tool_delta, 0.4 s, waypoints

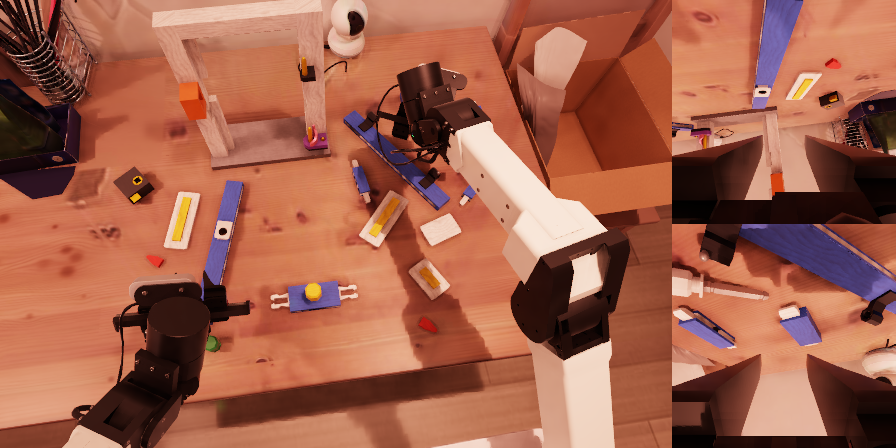R 167 652 483, 15 78 61, -96 -4 28, 37. L -213 618 181, -18 57 80, -98 -13 -13, 39. Camera 752, 0 91 40, 100 0 0

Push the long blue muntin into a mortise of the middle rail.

R522372527523533531499 L528354498504476491499
